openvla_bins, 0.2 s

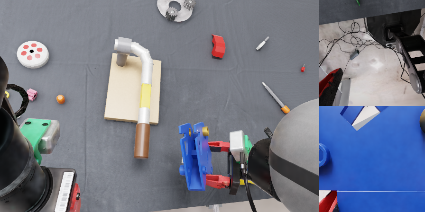R 79 117 501, -98 -8 19, 19 -72 66, 64. L -161 137 315, -14 60 79, 99 8 11, 91. Camera 700, 24 -32 -92

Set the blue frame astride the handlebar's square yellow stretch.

128 128 128 128 128 128 66 130 126 123 128 128 128 255
